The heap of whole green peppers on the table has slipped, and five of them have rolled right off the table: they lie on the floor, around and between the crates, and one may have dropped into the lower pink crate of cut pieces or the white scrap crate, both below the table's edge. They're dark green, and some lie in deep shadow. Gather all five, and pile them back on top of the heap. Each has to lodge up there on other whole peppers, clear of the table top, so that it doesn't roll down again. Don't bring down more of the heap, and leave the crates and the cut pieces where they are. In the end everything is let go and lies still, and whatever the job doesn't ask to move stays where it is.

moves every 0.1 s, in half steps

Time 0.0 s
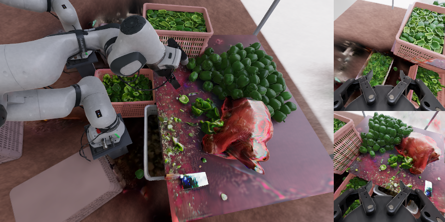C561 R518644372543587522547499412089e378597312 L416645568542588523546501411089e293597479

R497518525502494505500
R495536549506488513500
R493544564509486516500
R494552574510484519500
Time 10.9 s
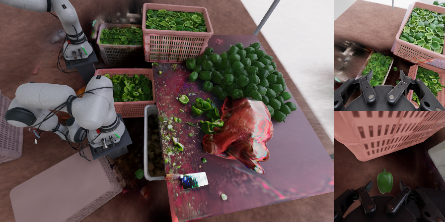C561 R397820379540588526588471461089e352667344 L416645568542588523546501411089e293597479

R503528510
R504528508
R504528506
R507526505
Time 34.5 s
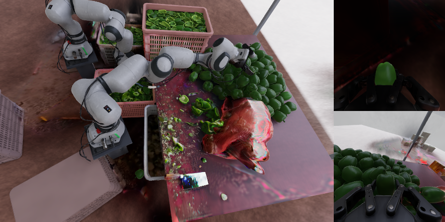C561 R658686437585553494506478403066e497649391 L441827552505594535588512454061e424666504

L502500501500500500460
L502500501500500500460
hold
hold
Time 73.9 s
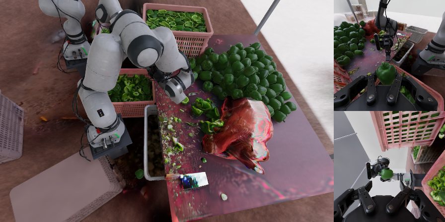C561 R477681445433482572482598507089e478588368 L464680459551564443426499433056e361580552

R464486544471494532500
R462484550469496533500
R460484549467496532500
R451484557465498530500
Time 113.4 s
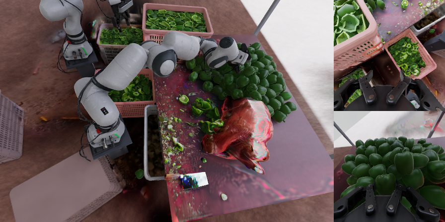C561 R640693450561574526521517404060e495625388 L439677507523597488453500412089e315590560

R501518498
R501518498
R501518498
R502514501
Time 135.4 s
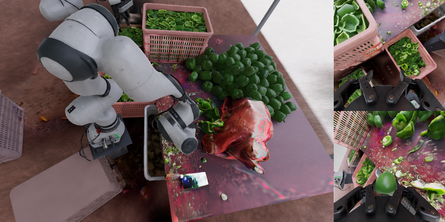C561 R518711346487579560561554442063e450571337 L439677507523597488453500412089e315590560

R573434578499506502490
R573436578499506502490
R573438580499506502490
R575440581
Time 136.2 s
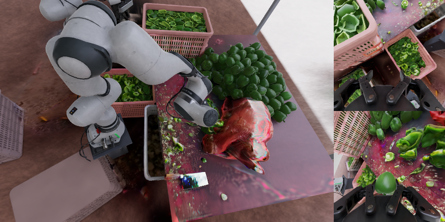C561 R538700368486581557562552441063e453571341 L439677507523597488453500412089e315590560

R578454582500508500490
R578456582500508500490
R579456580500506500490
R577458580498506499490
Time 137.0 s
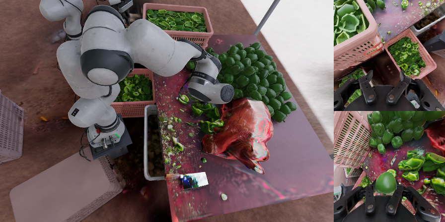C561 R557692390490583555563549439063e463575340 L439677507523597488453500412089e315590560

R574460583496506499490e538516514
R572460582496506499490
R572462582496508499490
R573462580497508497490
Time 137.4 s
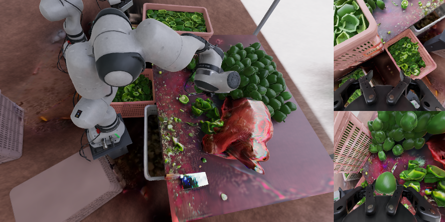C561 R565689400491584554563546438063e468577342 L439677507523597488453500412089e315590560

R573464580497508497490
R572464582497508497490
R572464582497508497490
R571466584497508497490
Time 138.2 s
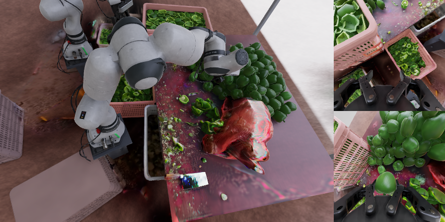C561 R584685424499587550564539434063e482585347 L439677507523597488453500412089e315590560

R570474588494510493490
R572478588492512493490
R571482590493512491490
R570484592493512491490
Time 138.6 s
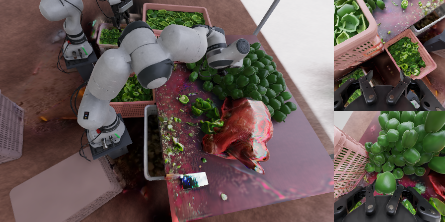C561 R592685436505588546563533430063e488592353 L439677507523597488453500412089e315590560

R570492592491514490490
R571498590489514490490
R571502590489516490490
R568512587487516489490
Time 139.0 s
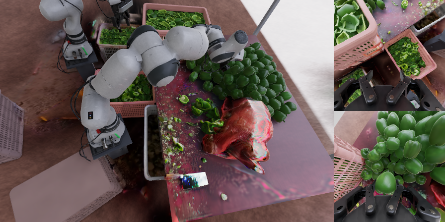C561 R600688448511591541562526426063e493600361 L439677507523597488453500412089e315590560

R567522584486518486490
R564528579484518486490
R557536570484518486490
R549536559485516488490
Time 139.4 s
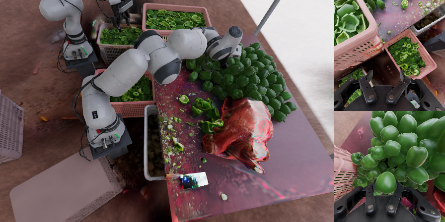C561 R607696457518593532559515420063e497610371 L439677507523597488453500412089e315590560

R542532548487516489490
R537522537489514490490
R532508529491512490490
R525498524493512491490
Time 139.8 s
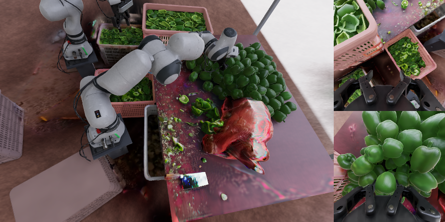C561 R610705461523594525556508417063e499619378 L439677507523597488453500412089e315590560

R520492520494510493490
R515488516496510494490
R512488515495508496490
R510488514495508496490
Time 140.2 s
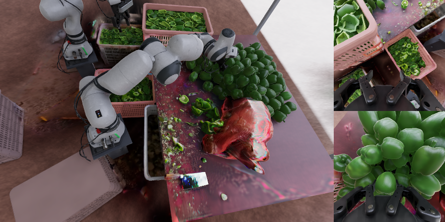C561 R612708462525594523555505416063e499622380 L439677507523597488453500412089e315590560

R510488514495508496490
R507488515495508496490
R506482513497508497490
R504476512497508497490
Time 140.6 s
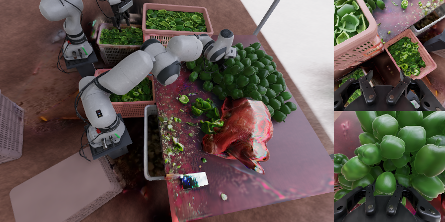C561 R613710463526594521554504416063e499625381 L439677507523597488453500412089e315590560

R505472510499508497490
R505470510499506497490
R503470510499506497490
R503470510499506497490
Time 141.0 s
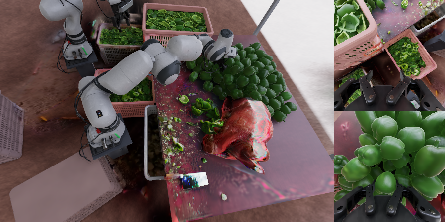C561 R613710463527594521553503415063e499625382 L439677507523597488453500412089e315590560

R501474509
R498482506
R496490499
R498496495
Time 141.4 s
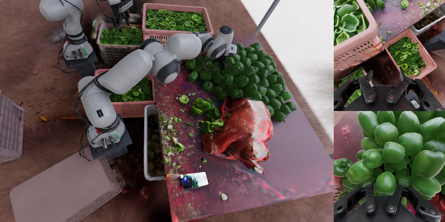C561 R613706465529594520551503414063e498625383 L439677507523597488453500412089e315590560

R498500493
R498502495
R497500497
hold
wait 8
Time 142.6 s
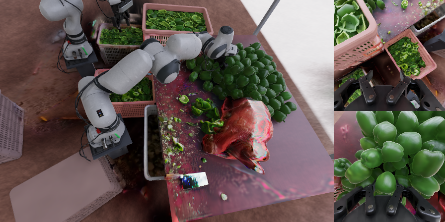C561 R613707464528594519551502414063e498625383 L439677507523597488453500412089e315590560

hold
hold
hold
hold
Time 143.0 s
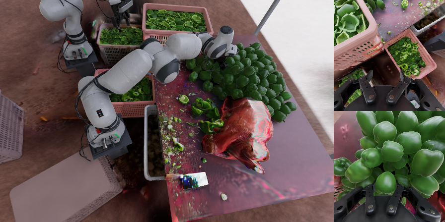C561 R613706464528594519551502414063e498624383 L439677507523597488453500412089e315590560

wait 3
R501506503
R501512503
R501514503
R503518503
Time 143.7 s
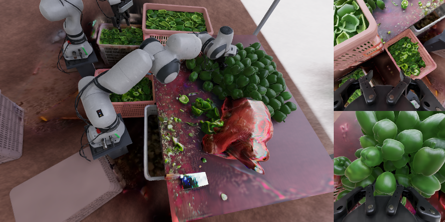C561 R612707464527594519551502414063e498624383 L439677507523597488453500412089e315590560

R505520504
R507518505
R509520505
R511522506
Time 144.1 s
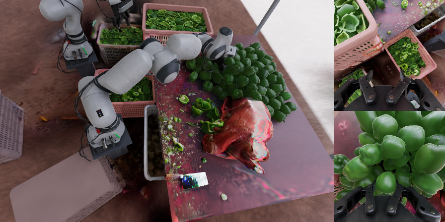C561 R611709463526595518551502414063e498624383 L439677507523597488453500412089e315590560

R512522507
R512524507
R514526509
R514526509
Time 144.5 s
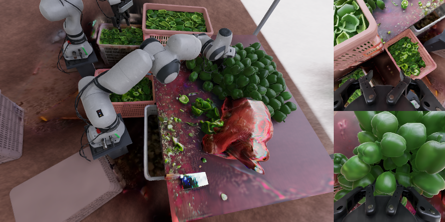C561 R611710463526595518551502414063e498624383 L439677507523597488453500412089e315590560

R514530509
R514536509
R500500500500500500490
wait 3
R500502500500500500514
R500502500500500500511
R500502500500500500511
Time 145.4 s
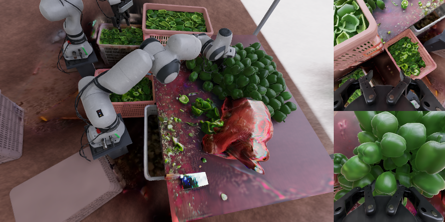C561 R611710463526595518551502414072e498624383 L439677507523597488453500412089e315590560

hold
hold
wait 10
R493464495
R485428490
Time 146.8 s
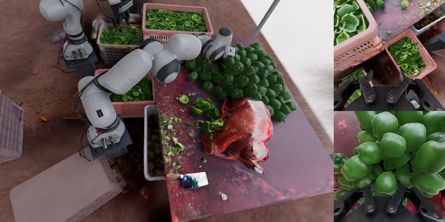C561 R611709463527595519551502414074e498622382 L439677507523597488453500412089e315590560

R470394478
R452376467500500500500
R425384449499500502515
R400400435499500504515
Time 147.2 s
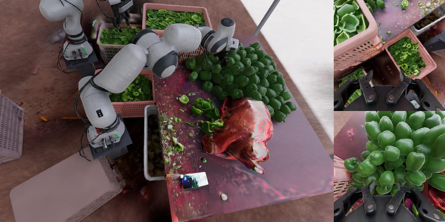C561 R608692460529594519551502414082e493610379 L439677507523597488453500412089e315590560

R393434433498500506512
R397460438
R410480450
R425490460
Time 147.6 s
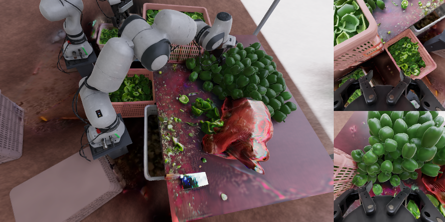C561 R596685452527595518551502414089e484595373 L439677507523597488453500412089e315590560

R444494473
R456494480
R464492487
R469492491
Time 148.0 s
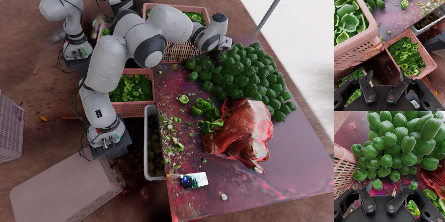C561 R590685448526595517551501414089e479589370 L439677507523597488453500412089e315590560

R475490493
R476490495
R478488496
R480488497
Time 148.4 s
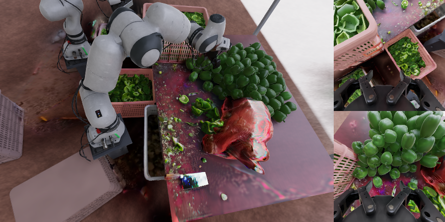C561 R586685446526595517551501414089e477587368 L439677507523597488453500412089e315590560

R485490499
R490490503
R495490507
R499490508
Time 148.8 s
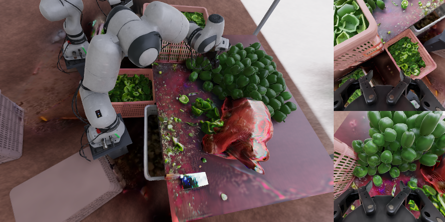C561 R585685445526595517551502414089e476586367 L439677507523597488453500412089e315590560

R500492511
R499492508
R500496504
hold
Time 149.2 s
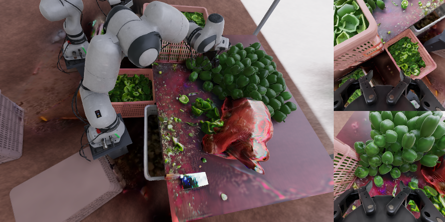C561 R585684446527595519551503414089e476586367 L439677507523597488453500412089e315590560

hold
hold
hold
hold
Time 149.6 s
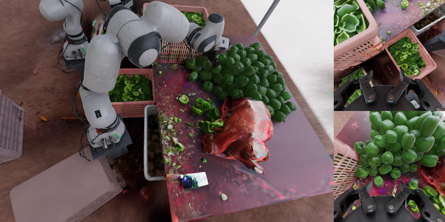C561 R585684446527595519551503414089e476586367 L439677507523597488453500412089e315590560

hold
hold
hold
hold
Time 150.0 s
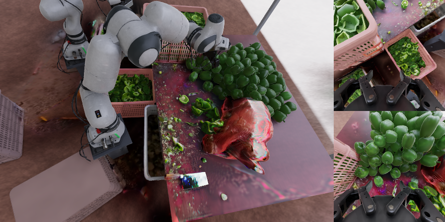C561 R585684446527595519551503414089e476586367 L439677507523597488453500412089e315590560

hold
hold
hold
hold
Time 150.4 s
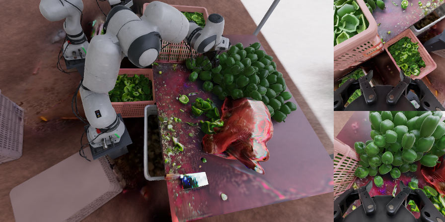C561 R585684446527595519551503414089e476586367 L439677507523597488453500412089e315590560

done
